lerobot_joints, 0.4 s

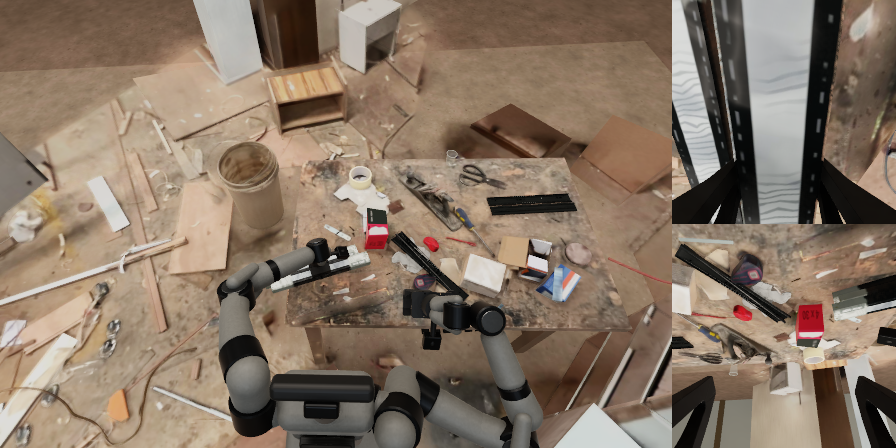R joints 49 79 110 -140 24 -66 -92, 274 -251 378, 54 2 -84, 1 100 3, 89. L joints -61 17 -72 -78 17 65 -46, 479 59 121, 0 -1 -100, -95 -32 1, 45. Camera -117 -41 1350, 55 3 -84, 2 -100 -2
{"right_j1.pos": 48.8, "right_j2.pos": 78.9, "right_j3.pos": 110.1, "right_j4.pos": -139.6, "right_j5.pos": 23.7, "right_j6.pos": -66.5, "right_j7.pos": -92.1, "right_grip.pos": 99, "left_j1.pos": -61.1, "left_j2.pos": 17.2, "left_j3.pos": -72.0, "left_j4.pos": -77.5, "left_j5.pos": 17.0, "left_j6.pos": 64.8, "left_j7.pos": -46.3, "left_grip.pos": 50}

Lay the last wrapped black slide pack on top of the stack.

{"right_j1.pos": 48.8, "right_j2.pos": 78.9, "right_j3.pos": 110.1, "right_j4.pos": -139.6, "right_j5.pos": 23.7, "right_j6.pos": -66.5, "right_j7.pos": -92.1, "right_grip.pos": 99, "left_j1.pos": -61.8, "left_j2.pos": 13.0, "left_j3.pos": -70.0, "left_j4.pos": -62.5, "left_j5.pos": 10.4, "left_j6.pos": 56.0, "left_j7.pos": -53.9, "left_grip.pos": 34}
